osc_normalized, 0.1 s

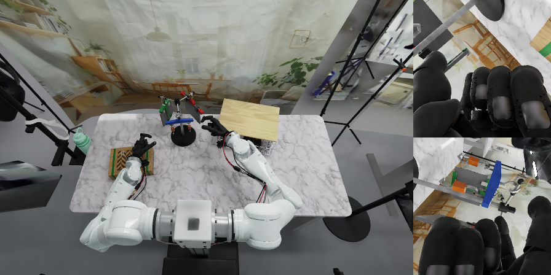R 528 -9 318, 1 93 36, -93 -12 34, 40, tips -6 -120 195, 15 -159 195, 11 -119 113, 15 -111 103, 21 -115 96. L 516 287 174, 55 -81 -20, 80 58 -13, 41, tips -35 131 202, -27 173 203, -11 118 119, -7 115 105, 2 117 92. Camera -141 -50 1289, 52 2 -85, 2 -100 -1

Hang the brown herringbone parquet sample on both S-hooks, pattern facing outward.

[0.000, 0.000, 0.000, 0.000, 0.000, 0.000, 0.13, 0.000, 0.000, 0.000, 0.000, 0.000, 0.000, 0.000, 0.000, 0.000, 0.000, 0.000, 0.000, 0.000, 0.000, 0.000, 0.000, 0.068, -0.039, 0.064, 0.076, 0.035, -0.03, 0.000, 0.000, 0.000, 0.000, 0.000, 0.000, 0.000, 0.000, 0.000, 0.000, 0.000, 0.000, 0.000, 0.000, 0.000]
